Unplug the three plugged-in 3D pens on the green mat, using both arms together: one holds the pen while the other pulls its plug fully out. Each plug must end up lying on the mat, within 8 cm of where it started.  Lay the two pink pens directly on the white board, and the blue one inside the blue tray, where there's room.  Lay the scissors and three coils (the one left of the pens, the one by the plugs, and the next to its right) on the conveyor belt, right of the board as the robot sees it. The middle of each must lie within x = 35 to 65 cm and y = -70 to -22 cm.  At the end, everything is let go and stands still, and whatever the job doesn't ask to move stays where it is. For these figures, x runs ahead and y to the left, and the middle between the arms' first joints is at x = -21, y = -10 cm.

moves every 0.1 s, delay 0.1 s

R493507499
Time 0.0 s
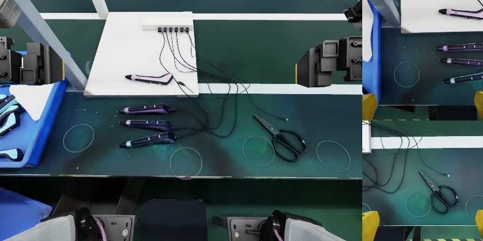C564 R570565304502588547600498499095 L431565305501588547600499501094

R486514498
R477522496501496500460
R471522495504492500460
R470521496507488500460
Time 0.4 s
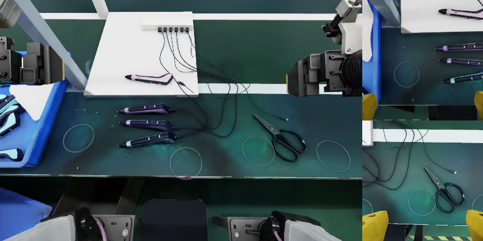C564 R565573303499590544600499504066 L431565305501588547600499501094

R470520498509484501464
R469520501510482501473
R467520502510479502490
R464520503510477503500
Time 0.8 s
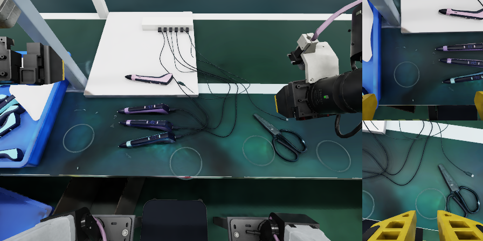C564 R556583300493588546598499518020 L431565305501588547600499501094

R463520503510476503500
R462520502510476504500
R462519501510476504500
R462519501510476505500
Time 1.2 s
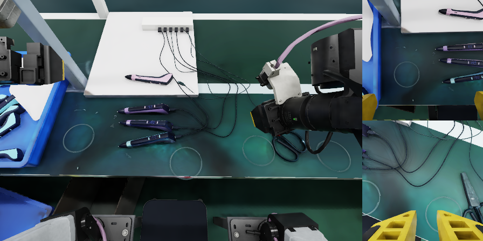C564 R546593298480586547592500540020 L431565305501588547600499501094

R461518501510475505500
R461519501509475506500
R460519500509475506500
R460519500509475507500
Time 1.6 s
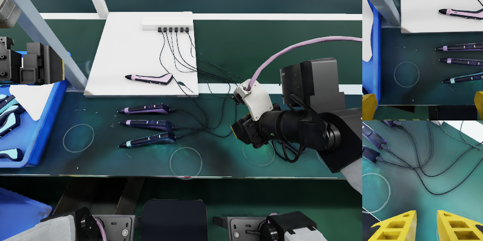C564 R536603297467583544580501559020 L431565305501588547600499501094

R460521500508475507500
R461523500507475507500
R461524500507475508500
R463524499507475508500
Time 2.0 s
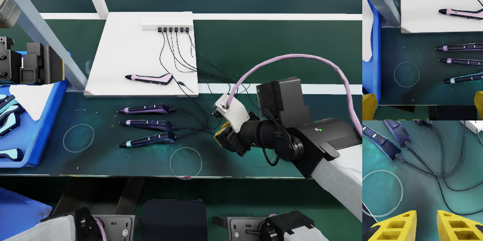C564 R526613295453580538565502576020 L431565305501588547600499501094

R466521499507476508500
R473513500507481508500
R476509500507484507500
R479508500506486507500
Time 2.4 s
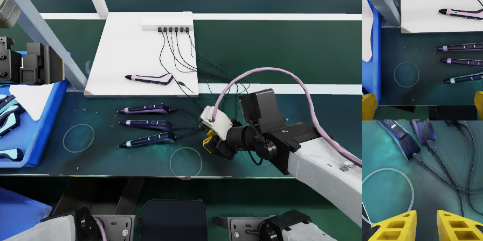C564 R518622294443577530549503587020 L431565305501588547600499501094

R481509498504487506500
R484509497502489505500
R487504497502492504500
R488503497502494504500
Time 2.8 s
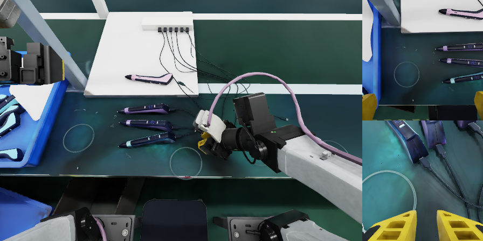C564 R515626295439574527541501591020 L431565305501588547600499501094

R490504496501495503500
R490507495500496503500
R490508495499496503500
R491508495499497503500
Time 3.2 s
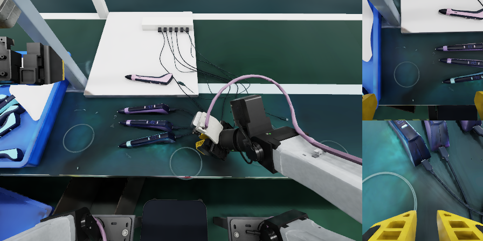C564 R513628295437573527539500592020 L431565305501588547600499501094

R492505496499497502500
R493501496499497502500
R494499496499498502500
R494499496499498502500
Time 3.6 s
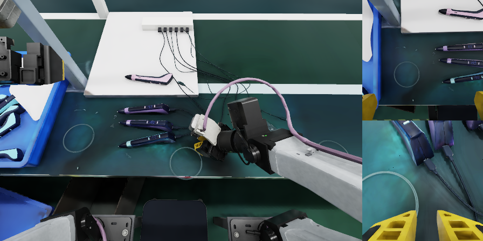C564 R512630295437573526538500593020 L431565305501588547600499501094

R495500496499498502500
R495500496499498502500
R496500496498499502500
R497501496
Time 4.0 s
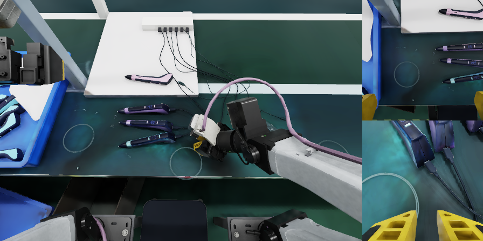C564 R512629295436573526537499593020 L431565305501588547600499501094

R498501497
R499501498
hold
hold
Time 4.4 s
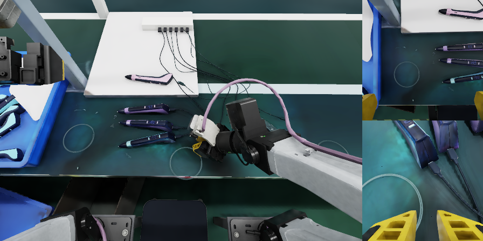C564 R511630294435572524537501593020 L431565305501588547600499501094

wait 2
R495505500
R490510499
R489517499
R491519502
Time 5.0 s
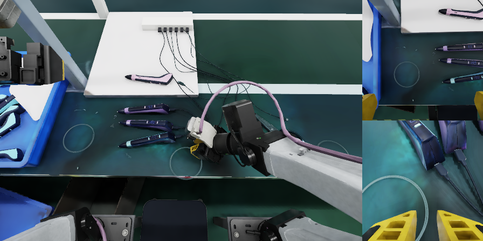C564 R509632292434572522535503594020 L431565305501588547600499501094

R496518507503502499500
R499515510505503499500
R501512511505503499500
R501511511505503499500
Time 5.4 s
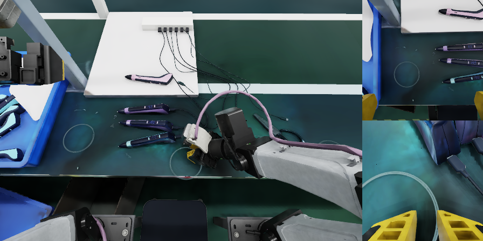C564 R507638291434572520534505594020 L431565305501588547600499501094

R502512509503503498500
R504513507502503497500
R506510503501503496500
R508510501499503495500
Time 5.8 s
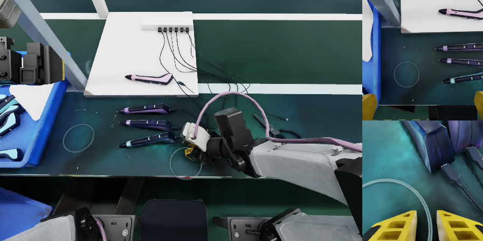C564 R505639293431569523534502594019 L431565305501588547600499501094

R508510499498503495500
R508511499498503495500
R508511499498503495481
R508510499498503495481
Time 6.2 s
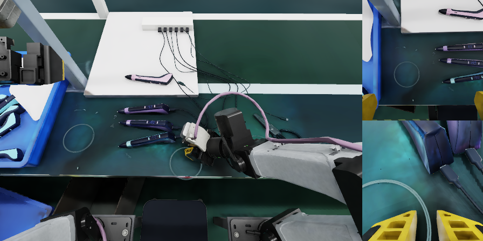C564 R505639294431568524534501594013 L431565305501588547600499501094

R508510496497502495494
R508510496497502495500
R508510496497502495500
R507509496497502495500
R507509497498502496498
R507509497498502496498
R507501497498502496498
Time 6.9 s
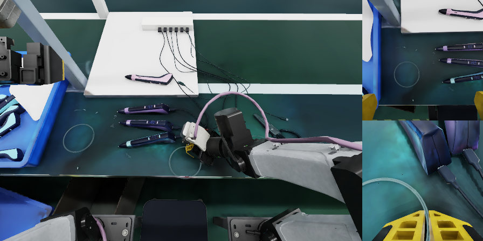C564 R505639294431568525534500594004 L431565305501588547600499501094

R507494497497502496498
R507484497497502496498
R506476498498501496498
R502473500
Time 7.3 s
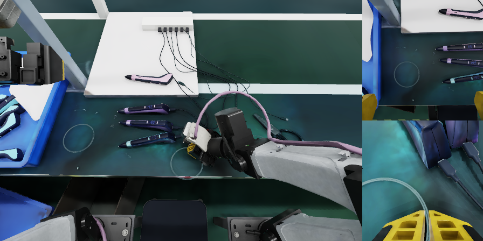C564 R507638293435572524536502593004 L431565305501588547600499501094

R498469505
R495473507504499503498
R493477508505498504498
R493479509505498505498
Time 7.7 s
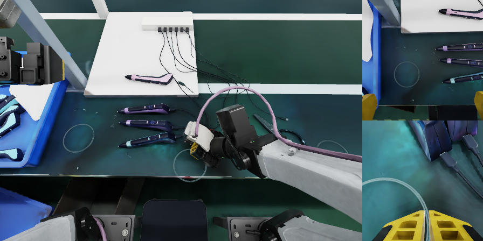C564 R509636291439576521538504592004 L431565305501588547600499501094

R491479511506498505498
R491477512507498506498
R490477513508498506498
R491479511507498506498
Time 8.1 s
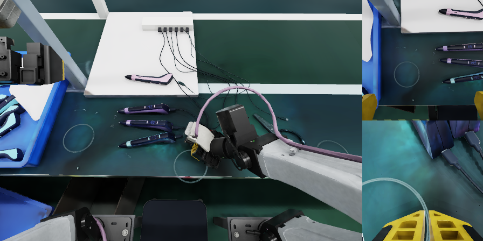C564 R509635291439576521538505592004 L431565305501588547600499501094

R493485507505498505498
R495492504503498503498
R497496501502499502498
R498498501
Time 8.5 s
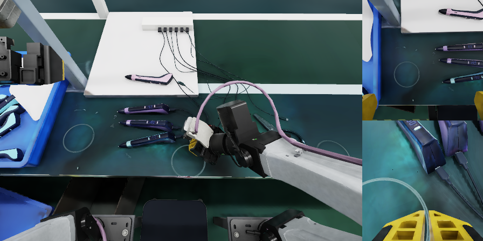C564 R507631293436573524537502593004 L431565305501588547600499501094

R499498501
hold
hold
hold
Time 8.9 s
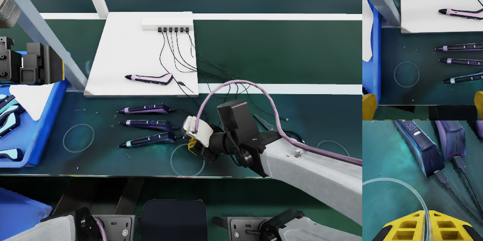C564 R507630293435572525537501593004 L431565305501588547600499501094

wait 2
R509501506
R517501513
R526501521499505500498
R530503524498508499498
R532506522497512499498
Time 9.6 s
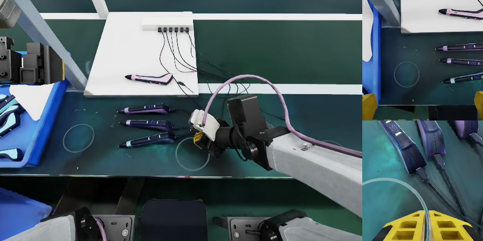C564 R512629299436571530541499591004 L431565305501588547600499501094

R533507522496514499498
R533506524496516500498
R533505527497517500498
R534504529497518500498
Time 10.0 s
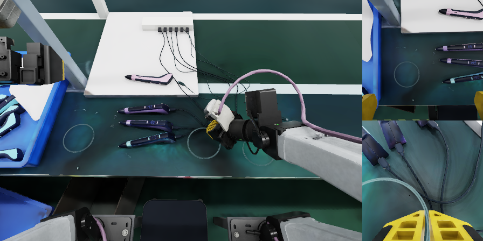C564 R523629307441571539554500584004 L431565305501588547600499501094

R535504530497520500498
R537504532497521499498
R538505532498521499498
R539505532498522499498
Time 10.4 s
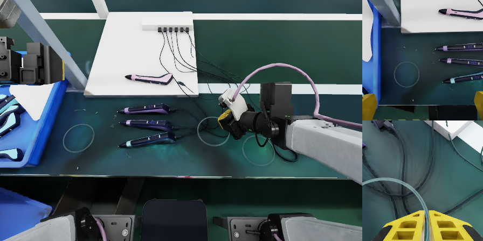C564 R533628316448570548569501573004 L431565305501588547600499501094

R539506532498522499498
R540505532497522499498
R540505533498523499498
R541505533498523499498
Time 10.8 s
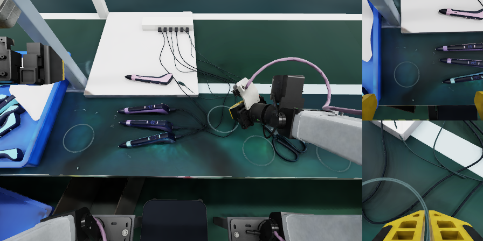C564 R544628325459571557582501558004 L431565305501588547600499501094

R541506532498523499498
R542506532497523499498
R543506532497524499498
R543506532498524499498
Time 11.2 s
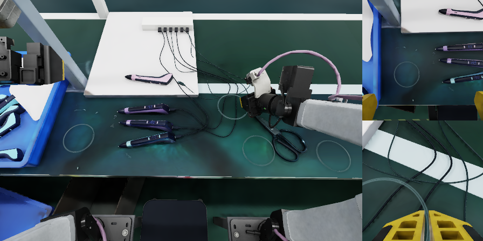C564 R555628335471571564592501540004 L431565305501588547600499501094

R543507531498524499498
R544508530498524499498
R545507530498525499498
R545507530498525499498
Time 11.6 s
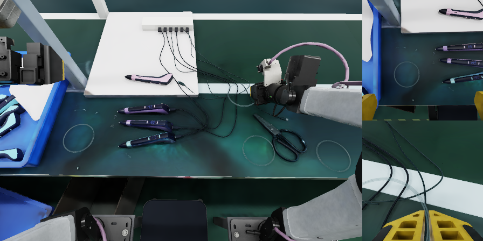C564 R566628345485571569598501521004 L431565305501588547600499501094

R545507530498525499498
R545508529497525499498
R545510527497525500498
R545512524496525500498
